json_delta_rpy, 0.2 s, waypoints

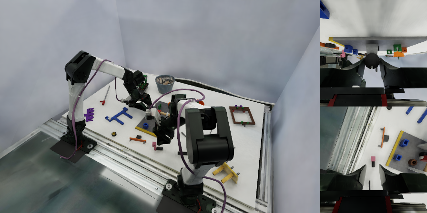R 148 -95 87, -26 66 -70, 92 38 1, 43. L 335 76 67, -1 -52 -85, 100 -1 0, 46. Camera -290 -340 692, 68 37 -63, 47 -88 -1

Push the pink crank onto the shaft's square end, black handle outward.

{"right": {"position": {"x": 3.6, "y": 9.7, "z": -9.5}, "rotation": {"roll": 0.2, "pitch": -0.1, "yaw": -0.1}, "grip": 0.49}, "left": {"position": {"x": -0.1, "y": -0.3, "z": 0.0}, "rotation": {"roll": 0.2, "pitch": -0.4, "yaw": 0.2}, "grip": 0.01}}
